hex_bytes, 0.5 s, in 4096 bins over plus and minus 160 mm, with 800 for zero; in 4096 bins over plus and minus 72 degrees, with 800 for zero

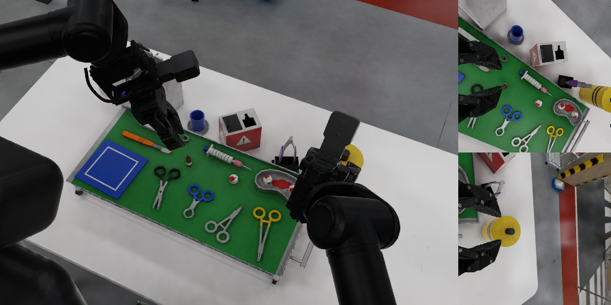R 227 839 535, 37 66 66, 87 -1 -49, 46. L -104 863 606, 37 93 1, 15 -5 -99, 34. Camera 1007, 0 83 55, 100 0 0

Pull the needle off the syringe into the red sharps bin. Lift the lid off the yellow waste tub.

8318228277FA823812843A0177E91771484DAC9A73
